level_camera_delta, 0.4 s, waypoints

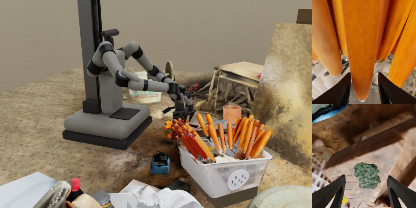R 158 700 1564, 15 98 -11, 41 4 91, 57. L 229 826 1909, -9 100 3, -91 -9 40, 37. Camera 941, 0 34 94, 100 0 0

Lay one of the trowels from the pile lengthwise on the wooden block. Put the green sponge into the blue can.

R501507502501500500461 L503502499499499499463
